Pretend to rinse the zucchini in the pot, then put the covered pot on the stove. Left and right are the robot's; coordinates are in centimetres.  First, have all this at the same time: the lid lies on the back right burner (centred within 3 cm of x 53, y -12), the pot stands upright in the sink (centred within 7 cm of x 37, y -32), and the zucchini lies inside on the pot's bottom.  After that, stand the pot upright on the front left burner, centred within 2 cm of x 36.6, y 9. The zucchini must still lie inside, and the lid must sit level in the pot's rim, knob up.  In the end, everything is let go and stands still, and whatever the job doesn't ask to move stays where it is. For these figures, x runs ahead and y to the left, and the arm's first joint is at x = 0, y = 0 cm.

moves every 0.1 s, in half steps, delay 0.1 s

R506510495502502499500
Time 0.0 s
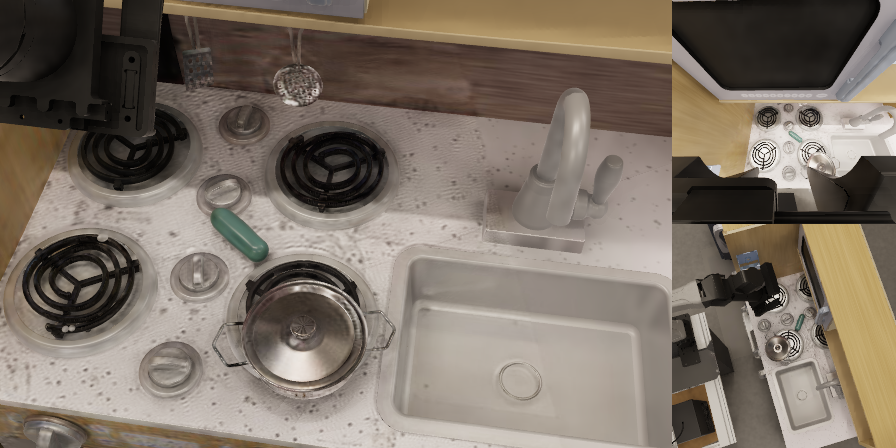C553 R462592342509569571599502486073

R513520490505502497500
R530548475512506497500
R546580461514510493500
R567612446520516491500
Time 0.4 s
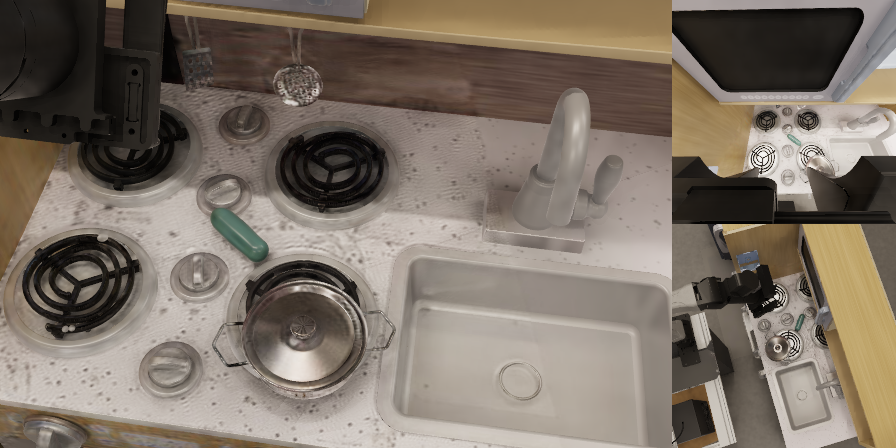C553 R467599336515563576598500481073

R575620447528514489500
R581620451534514488500
R583610456540512486500
R572592470541508483500
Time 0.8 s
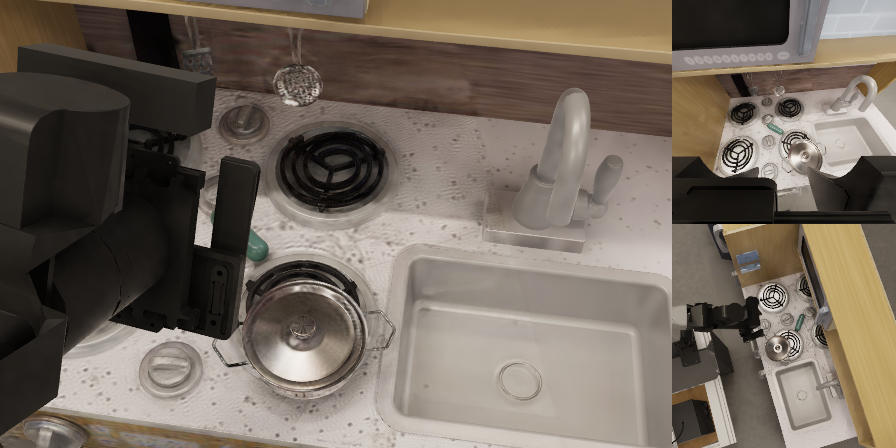C553 R480621323528553580594500467073

R560576478541504483500
R546554503538498482500
R538544520536494483500
R528532536534492482500
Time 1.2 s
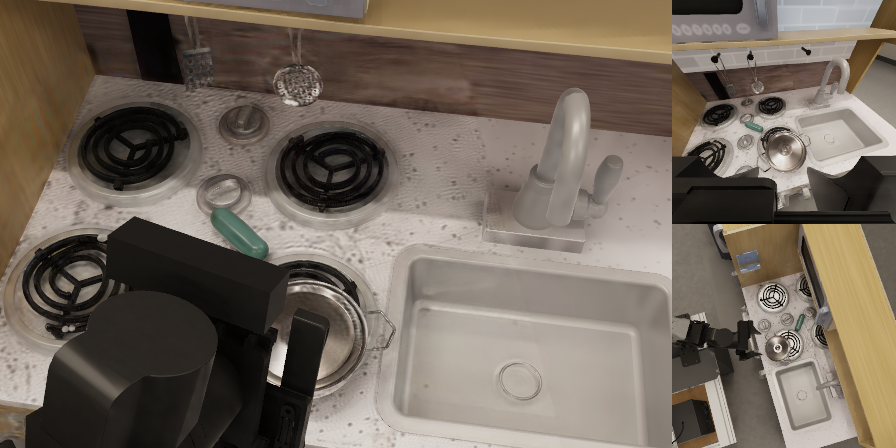C553 R488632321534541585593500462073

R520528537530492484500
R512500530525494484500
R512466525527496483500
R505460515522498485500
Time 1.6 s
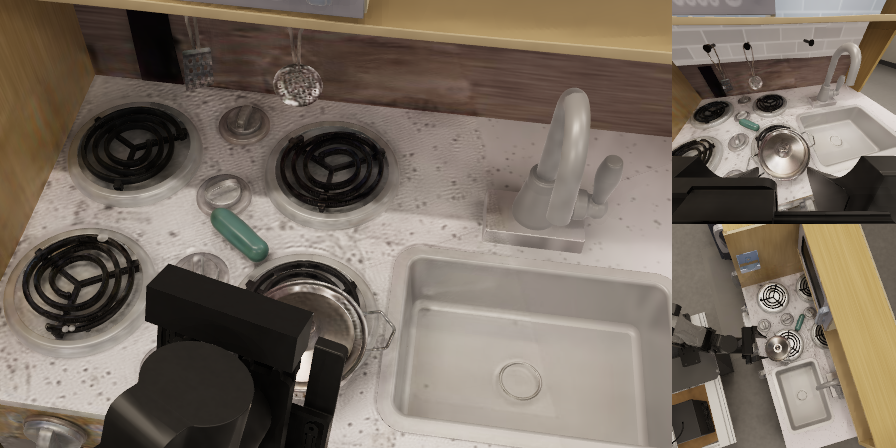C553 R491638325534533588593499464073

R495486503511498495500
R488510493
R485522487494498507500
R483528488494498510500
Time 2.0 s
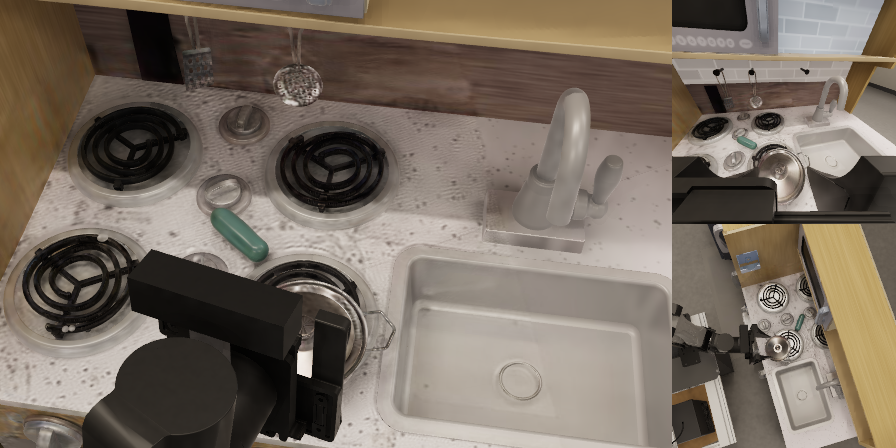C553 R492634327535524590593497464073

R487524491494498507500
R492518493494500507500
R496508497
hold
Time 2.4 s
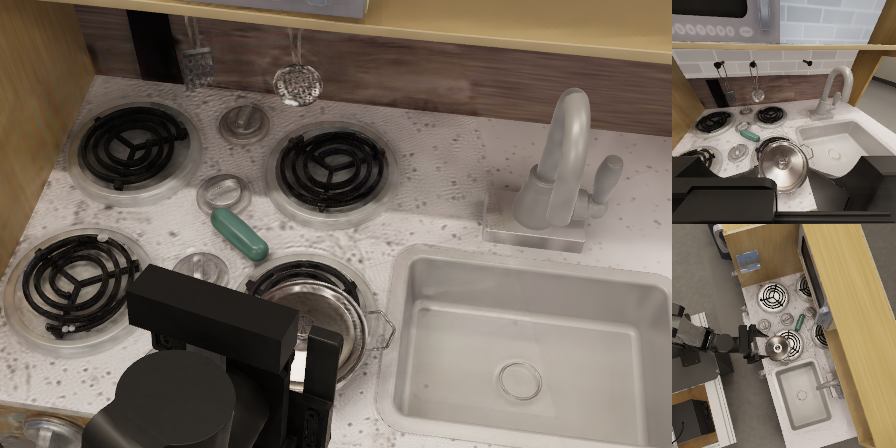C553 R490637325534528590594499465073

hold
R504500509500500500495
R508502516500500500495
R514504529500500500487
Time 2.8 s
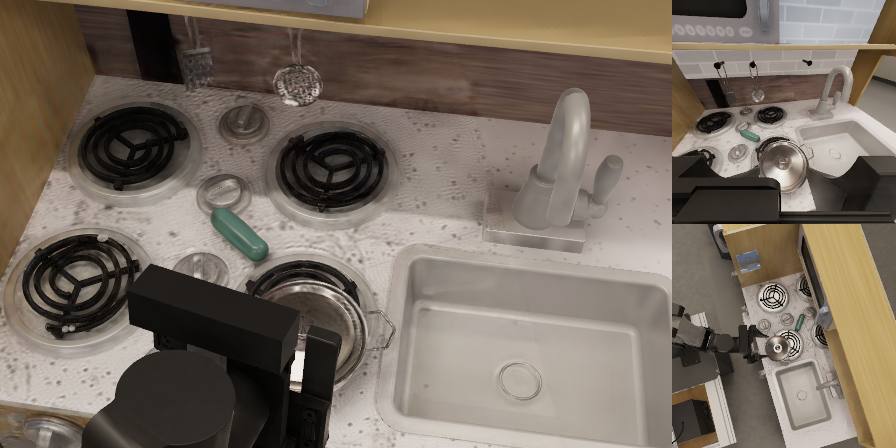C553 R490638325534529590594500465065

R523498544504500498492
R527486553508500494486
R530480554509502491500
R527486543507504492494
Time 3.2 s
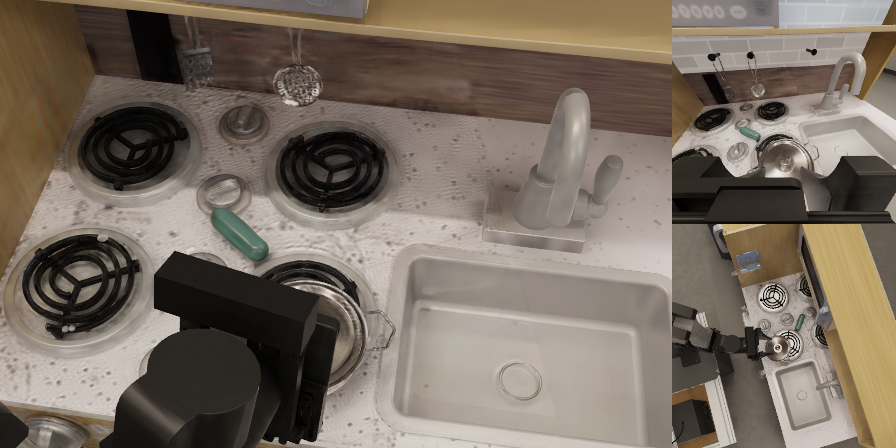C553 R491641331531532590594502467045

R523492531503504492500
R520500519499506494500
R518504516497504495500
R516508515496504495500
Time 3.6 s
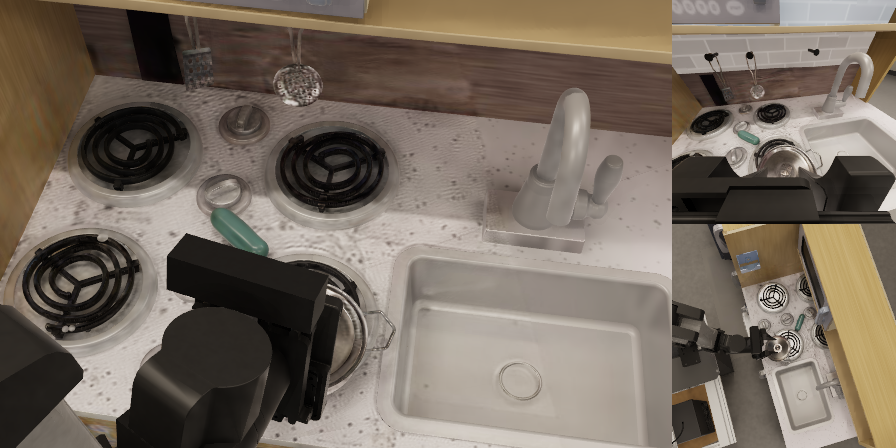C553 R492642333531533589594501467046

R515510513494504496500
R513506509496504495500
R512504507496504495500
R512506506496504497500
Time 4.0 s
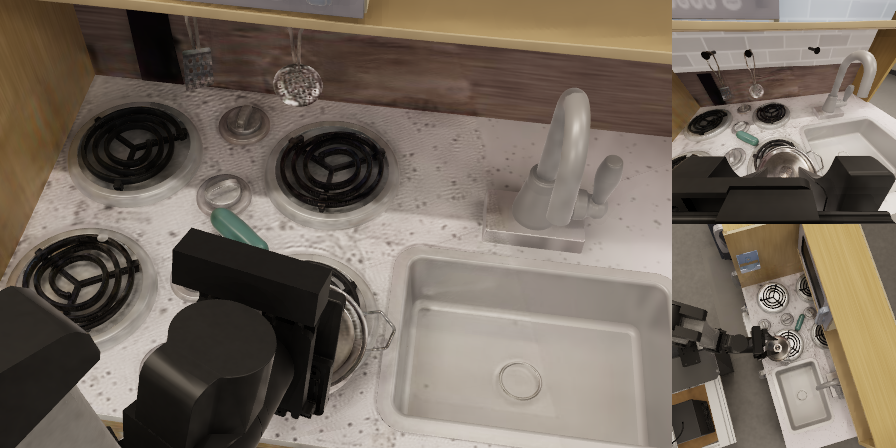C553 R493643333531533589594501467046

R512506506496504497500
R512506506496504497500
R512504506
R509502505
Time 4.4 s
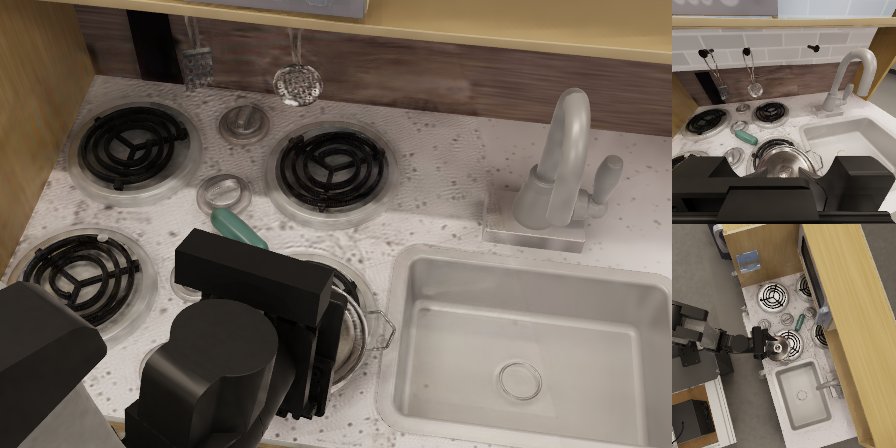C553 R493643334532534589594501466046

R505502502
R503502501
hold
hold
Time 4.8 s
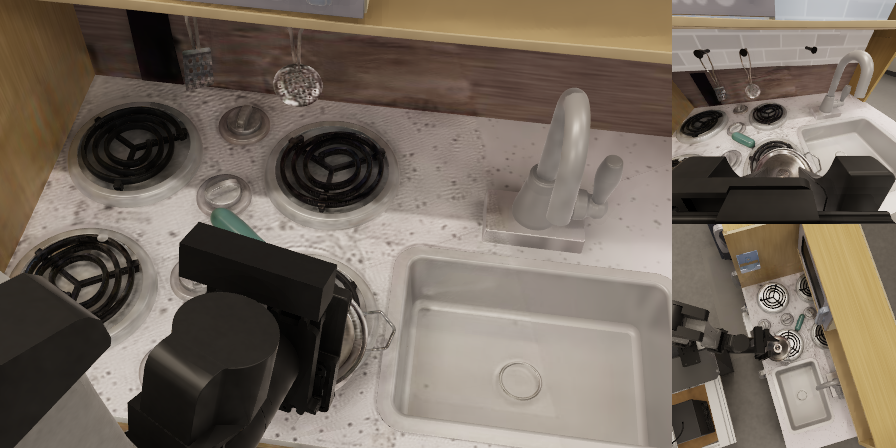C553 R494643334534533588593500464046

R499504498
R499504498
hold
hold
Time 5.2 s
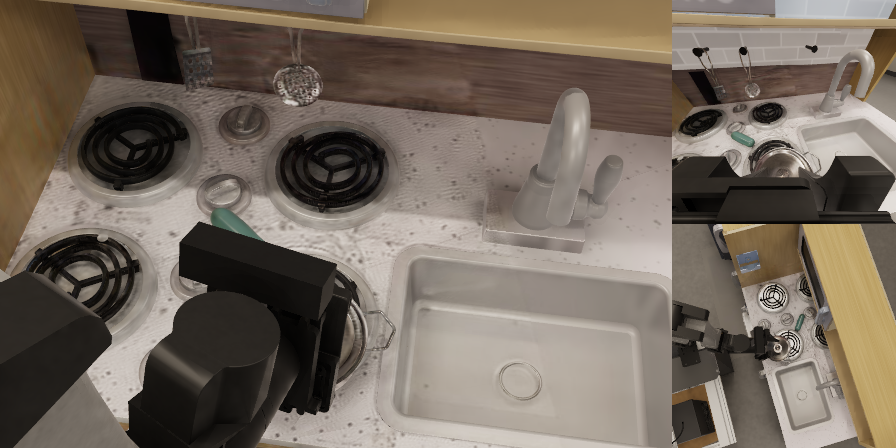C553 R494643334533534588594500465046

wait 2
R500500500500498500495
R500500500500498500495
R500500500500500500490
R500498500500500500490
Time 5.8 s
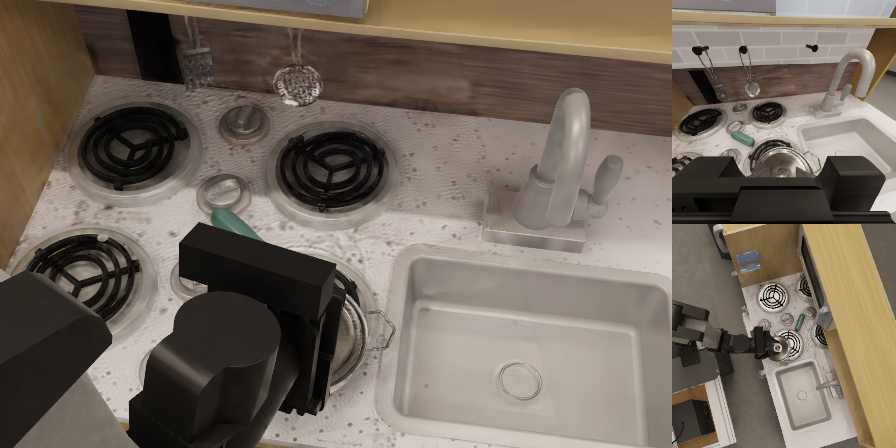C553 R494643334533535588594499465032

R500500500500500500495
R500498500500500500490
R500498500500500500490
R500498500500500500490
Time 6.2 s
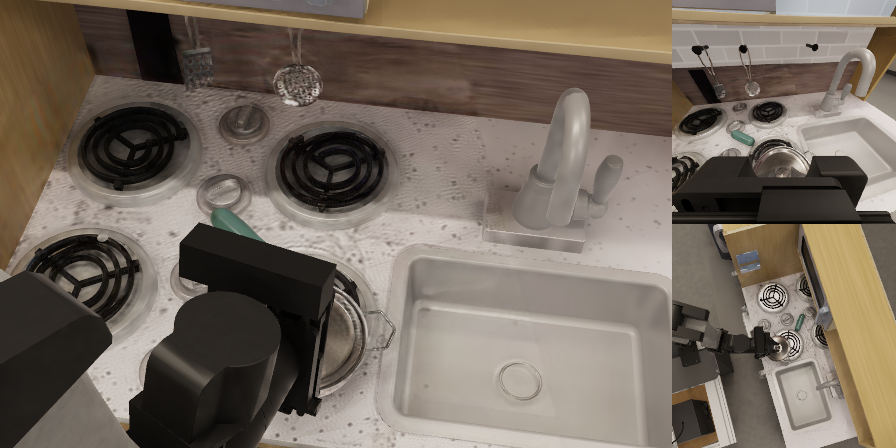C553 R494644334533535588594499465018

R500498500500500500491
R500498500500500500495
R500498500500500500491
R500498500500500500495
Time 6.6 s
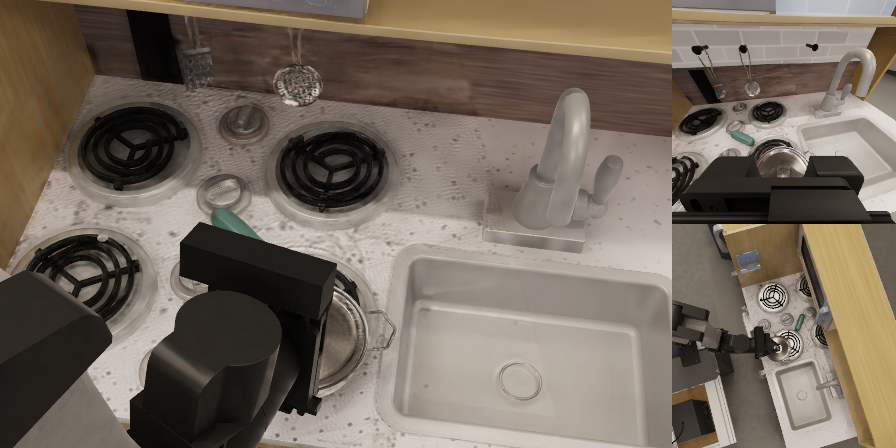C553 R494644334533535588594499465017

R500498500500500500495
R500484500500500500495
R499472498500500500505
R500460504
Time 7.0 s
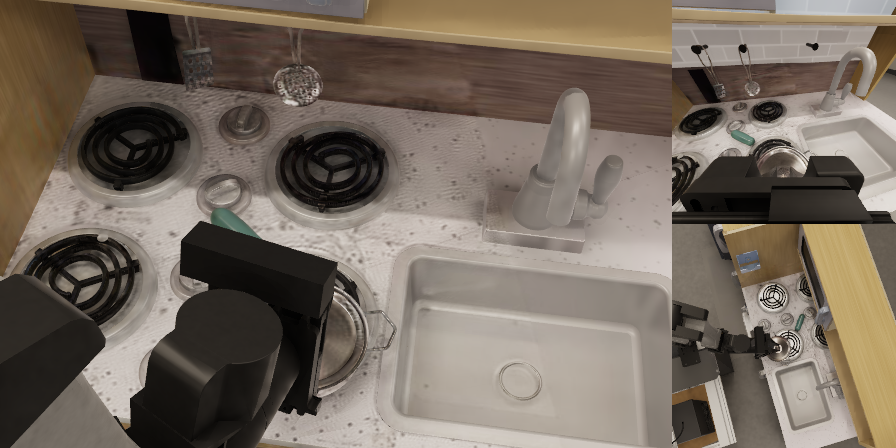C553 R494643334533536587594500465017

R502452510
R504466527502498499500
R503482539502496499500
R501496564501492502500
